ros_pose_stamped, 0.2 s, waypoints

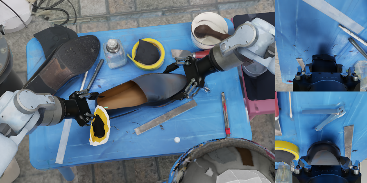R 410 -86 37, -1 74 -67, -100 2 3, 80. L 390 92 51, 9 -70 -71, 99 14 -1, 59. Camera 32 96 1202, 31 -8 -95, -25 -97 0
right_pose: {position: {x: 0.4099, y: -0.0855, z: 0.0374}, orientation: {x: -0.636, y: 0.656, z: 0.295, w: 0.279}}
right_gripper: {position: 0.0803}
left_pose: {position: {x: 0.3901, y: 0.0918, z: 0.0505}, orientation: {x: 0.606, y: 0.699, z: -0.255, w: 0.284}}
left_gripper: {position: 0.0591}

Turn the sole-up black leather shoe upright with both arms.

right_pose: {position: {x: 0.4084, y: -0.0793, z: 0.0317}, orientation: {x: -0.644, y: 0.646, z: 0.296, w: 0.283}}
right_gripper: {position: 0.0429}
left_pose: {position: {x: 0.3840, y: 0.0911, z: 0.0349}, orientation: {x: 0.610, y: 0.698, z: -0.250, w: 0.280}}
left_gripper: {position: 0.0221}
